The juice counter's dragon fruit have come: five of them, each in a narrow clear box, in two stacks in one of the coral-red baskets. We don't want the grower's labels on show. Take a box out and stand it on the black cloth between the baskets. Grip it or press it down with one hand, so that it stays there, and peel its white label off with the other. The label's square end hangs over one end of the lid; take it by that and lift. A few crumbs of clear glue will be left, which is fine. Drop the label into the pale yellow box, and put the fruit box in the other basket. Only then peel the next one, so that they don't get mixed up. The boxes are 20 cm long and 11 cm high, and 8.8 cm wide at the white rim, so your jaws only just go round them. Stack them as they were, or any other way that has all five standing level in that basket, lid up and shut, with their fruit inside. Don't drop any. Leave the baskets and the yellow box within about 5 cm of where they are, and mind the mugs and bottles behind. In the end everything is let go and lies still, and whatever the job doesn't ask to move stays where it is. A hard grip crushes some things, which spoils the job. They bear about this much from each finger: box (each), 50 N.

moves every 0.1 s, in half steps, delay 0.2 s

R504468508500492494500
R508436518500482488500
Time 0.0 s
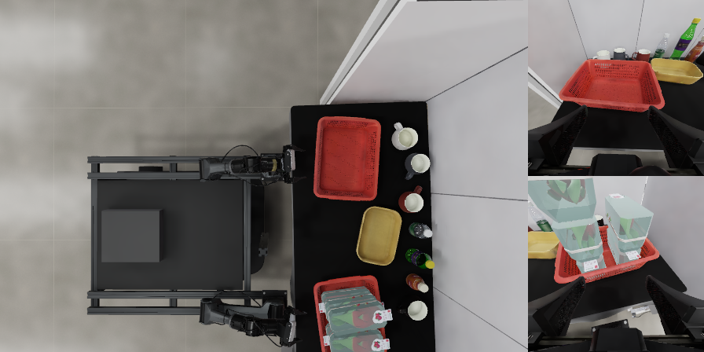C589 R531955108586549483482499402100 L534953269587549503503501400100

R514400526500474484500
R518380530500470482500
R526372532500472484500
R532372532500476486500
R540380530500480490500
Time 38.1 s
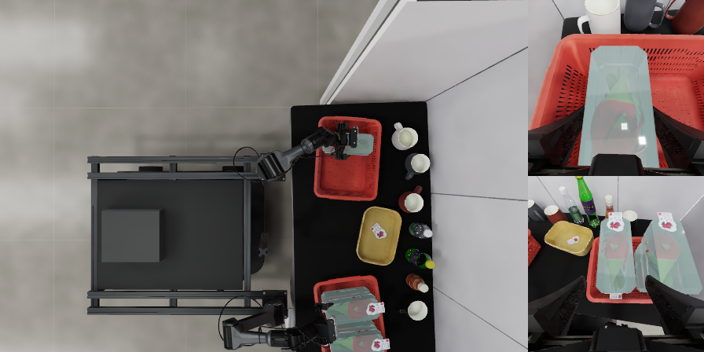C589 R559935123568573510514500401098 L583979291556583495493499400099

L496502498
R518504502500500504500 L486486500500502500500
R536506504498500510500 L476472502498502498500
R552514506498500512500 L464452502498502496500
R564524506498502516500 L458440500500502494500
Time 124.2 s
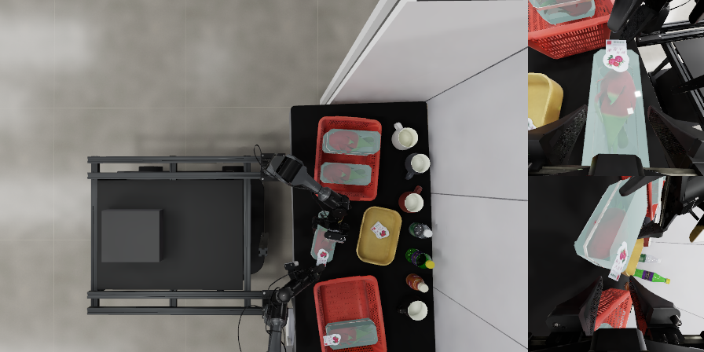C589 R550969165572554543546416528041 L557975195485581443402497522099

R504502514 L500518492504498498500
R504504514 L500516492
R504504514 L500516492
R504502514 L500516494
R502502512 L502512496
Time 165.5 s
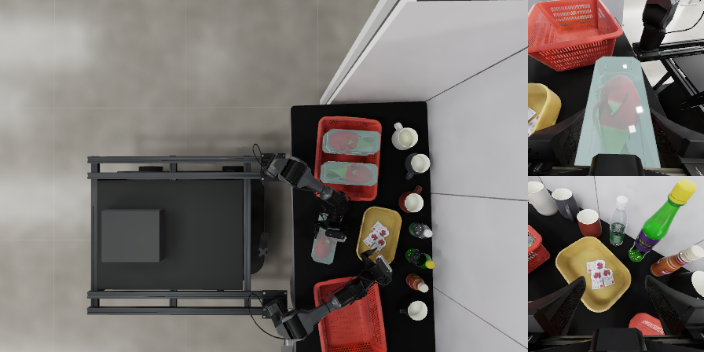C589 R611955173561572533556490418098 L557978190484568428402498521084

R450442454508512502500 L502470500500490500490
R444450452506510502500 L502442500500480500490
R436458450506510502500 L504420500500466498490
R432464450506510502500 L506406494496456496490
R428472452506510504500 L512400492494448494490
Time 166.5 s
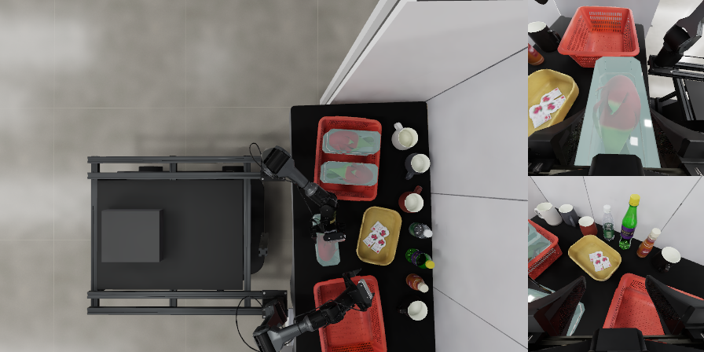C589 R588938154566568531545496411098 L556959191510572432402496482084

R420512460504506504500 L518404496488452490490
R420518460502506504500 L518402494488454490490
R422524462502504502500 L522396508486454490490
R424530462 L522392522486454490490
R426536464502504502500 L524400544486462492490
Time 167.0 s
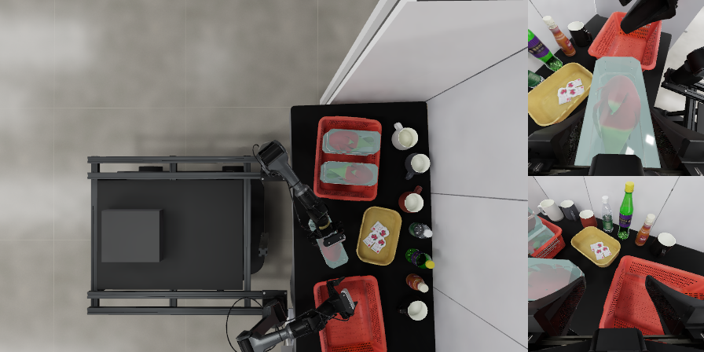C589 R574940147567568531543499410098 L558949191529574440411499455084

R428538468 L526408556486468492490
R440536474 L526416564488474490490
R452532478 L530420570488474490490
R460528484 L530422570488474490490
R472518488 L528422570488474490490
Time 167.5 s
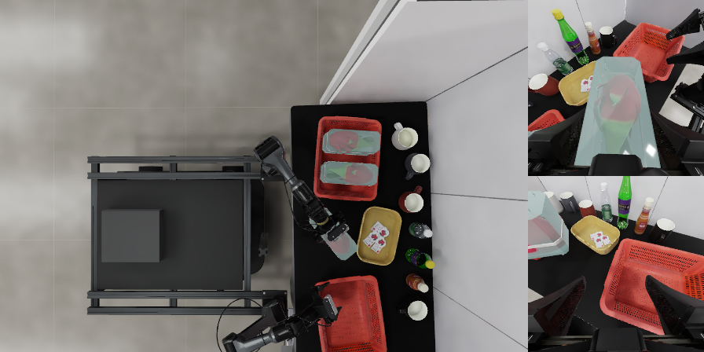C589 R560947141568567531542500409098 L562937201543574449424500435084

R484510494 L528420570488474490490
R490502496 L528422570488476488490
R492504498 L528424570488474488490
R492502498 L526424570490474488490
R494502498 L526428572490474488490
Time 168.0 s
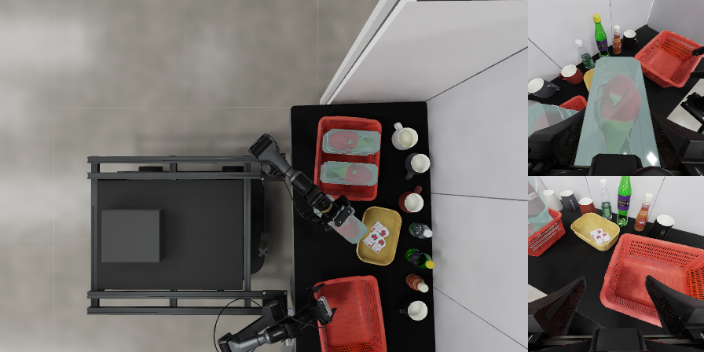C589 R557949139568566531541500409098 L568927218553574459438500421084

R496502496 L526432574490472488490
R496500498 L526440578490470486490
R498500498 L526446578492470486490
L526454580492470486490
L526460580494468486490
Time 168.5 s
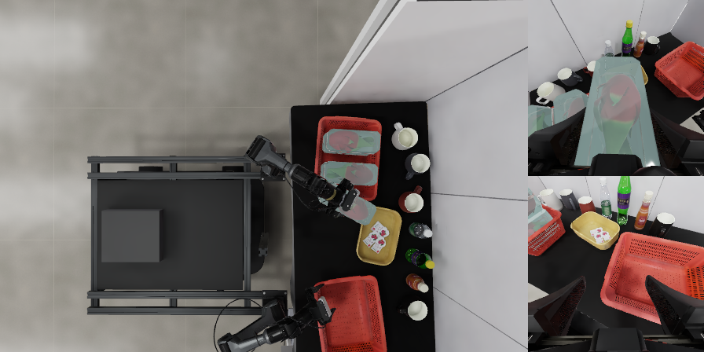C589 R556949139568567531541501409098 L573921232560574469454500411084

L522466580494468488490
L518468576496470488490
L512468554496480488490
L508470546496484488490
L508470542496484488490
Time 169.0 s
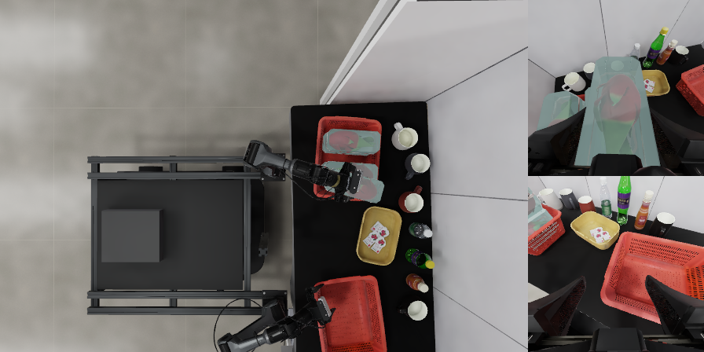C589 R556949139568567531541501409098 L579919249567573484477500403084

L506472532496488488490
L504476526496490488490
L504480522496492488490
L504484518496494488490
L504488512496496488490
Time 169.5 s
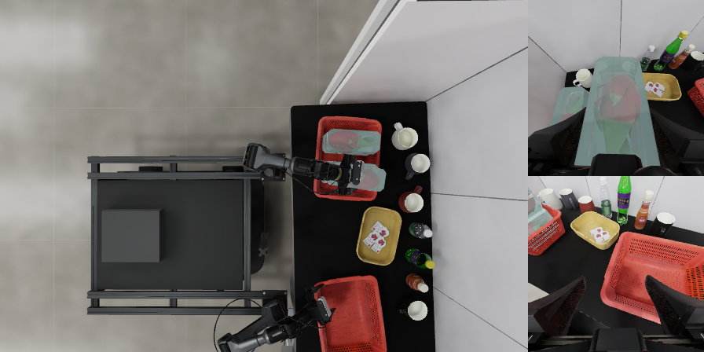C589 R556949139568567531541501409098 L580919256568573491486501401084

L506488506496498486490
L508490506498498486490
L508494504498498488490
L508498504500498490490
L506498502500500490490
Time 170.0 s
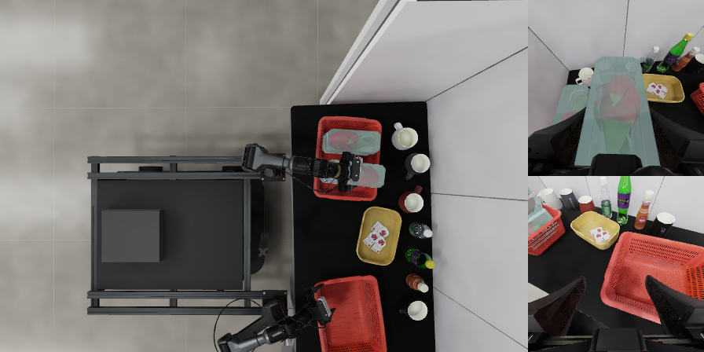C589 R556949139568567531541500409098 L580920258569572492489499401084

L506496502498500492490
L506496502500500494490
L506496502500500494490
L506496502500500494490
L504496500500500494490
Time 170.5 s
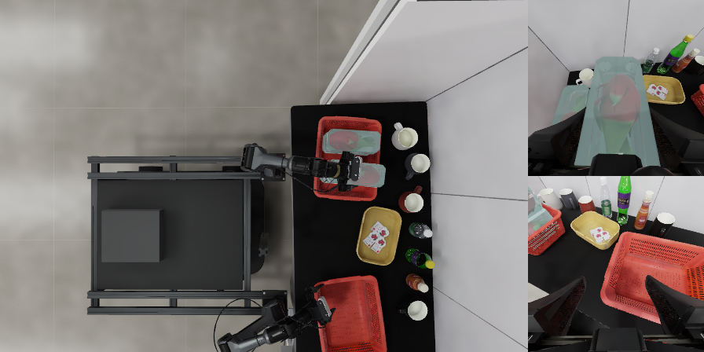C589 R556949139568567531541500409098 L580921259570571492489499401084

L504496500
L502494500
L502494500
L502494500
L500494500
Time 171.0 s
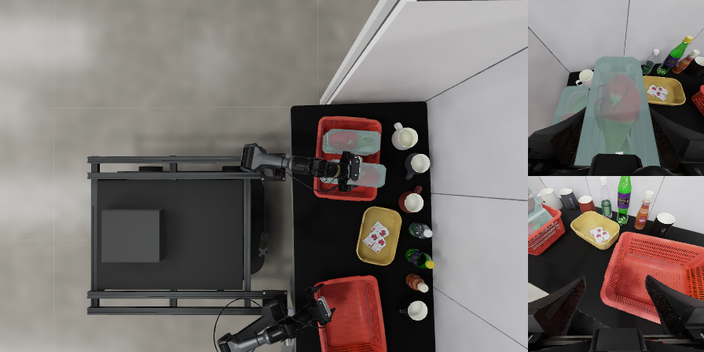C589 R556949139568567531541500409098 L581921259571570492489499401084

L500496500
L500496500
L500496500
L500496500
L500496500
L500496500500500498516
L500496500500500498516
L500498500500500498510
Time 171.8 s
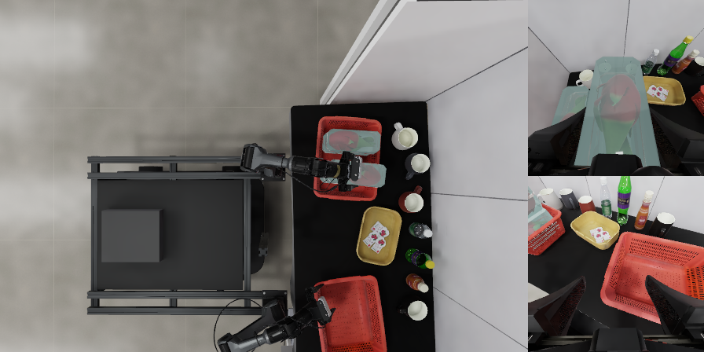C589 R556949139568567531541500409098 L581921259571569492489499401087

L500504500
L500506500
L498508500
L486492502498500500500
L472476504498500496500
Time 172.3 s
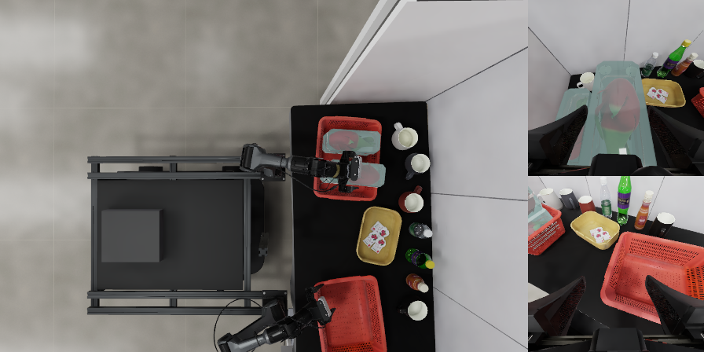C589 R556949139568567531541500409098 L581919259573568492489500401099

L454460504498500490500
L442448506498500486500
L434448504498500482500
L432452504498498480500
L446466506496498482500
L462484508496498488500
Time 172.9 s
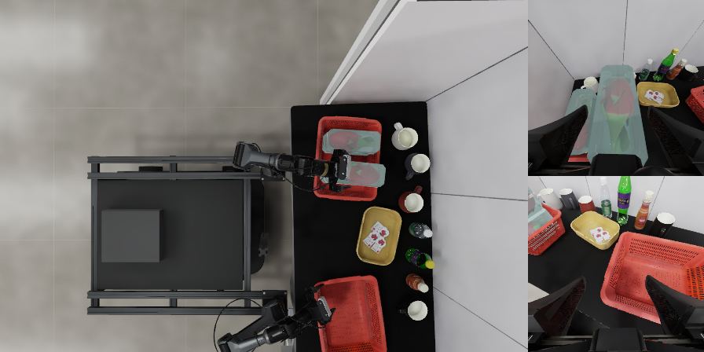C589 R556949139568567531541500409098 L571910259580559491488501401099

L476500506498498494500
L482502502496498496500
L486500504496498494500
L486498504498498494500
L488498500
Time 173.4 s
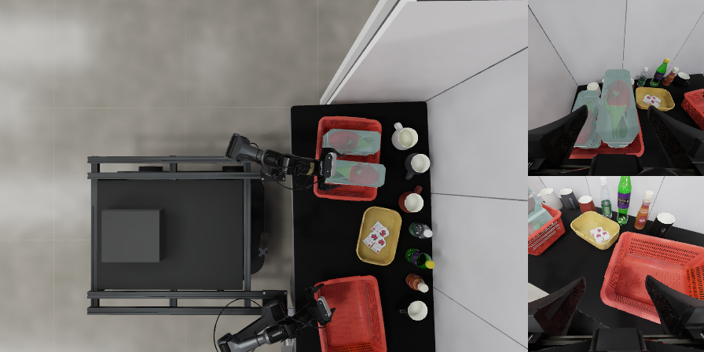C589 R556949139568567531541500409098 L563905261586551490489500401099

L494500500
L496506504
L498510504
L498510502
L498510502
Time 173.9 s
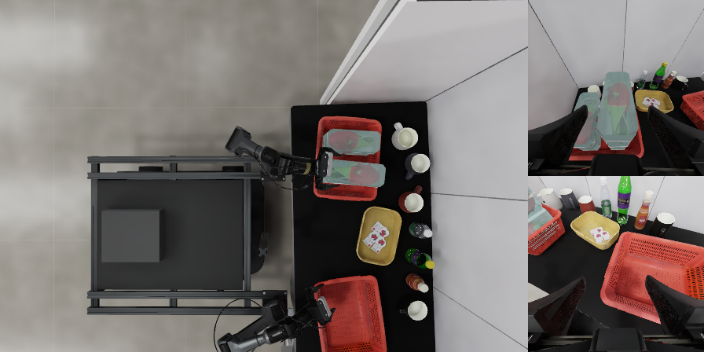C589 R556949139568567531541500409098 L562904261588547490489500401099

L498510500
L498510500
L498508502
hold
hold
hold
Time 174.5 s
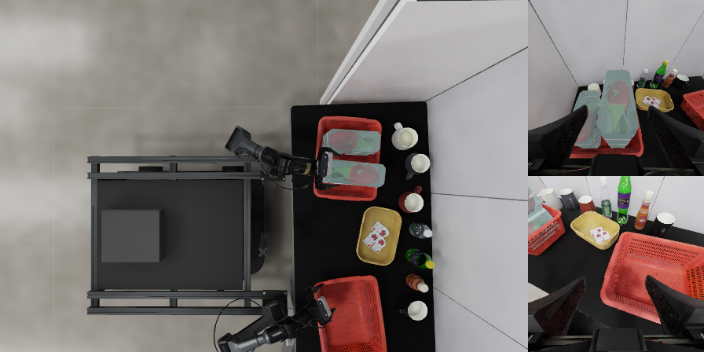C589 R556949139568567531541500409098 L562905261587549490489500401099

hold
hold
hold
hold
hold
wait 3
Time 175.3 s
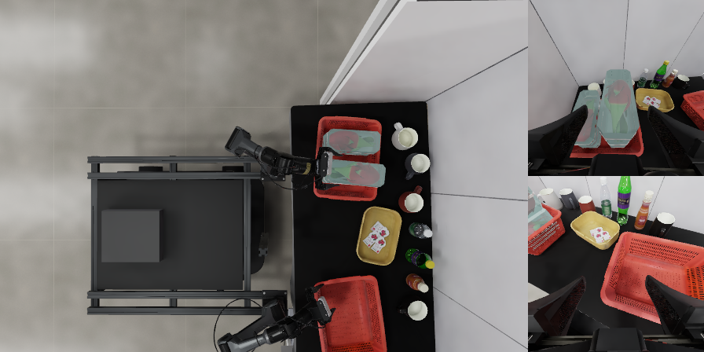C589 R556949139568567531541500409098 L562905261587549491490500401099

hold
hold
hold
hold
hold
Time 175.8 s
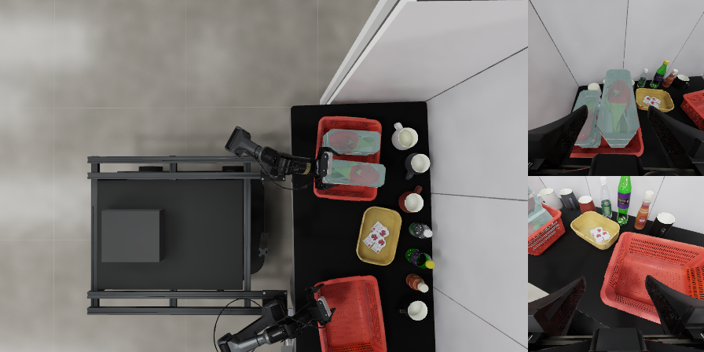C589 R556949139568567531541500409098 L562905261587549491489500401099

done
